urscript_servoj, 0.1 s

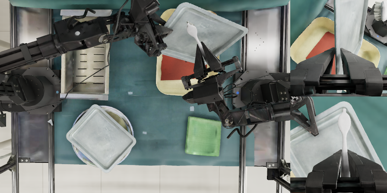R joints 14 -15 38 -89 82 84, 129 -145 336, 93 35 -5, 33 -81 49, 6. L joints 22 6 3 -15 25 -1, 189 -61 297, 21 -81 -55, -87 -40 27, 7. Camera 3 -3 859, -2 1 -100, 2 -100 -1
servoj([0.2385, -0.2533, 0.6675, -1.5573, 1.4343, 1.4597]) # right
rq_move(228) # right
servoj([0.3820, 0.1125, 0.0495, -0.2611, 0.4383, -0.0122]) # left
rq_move(228) # left

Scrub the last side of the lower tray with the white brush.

servoj([0.1350, -0.2429, 0.7336, -1.6869, 1.3509, 1.5477]) # right
rq_move(255) # right
rq_move(255) # left
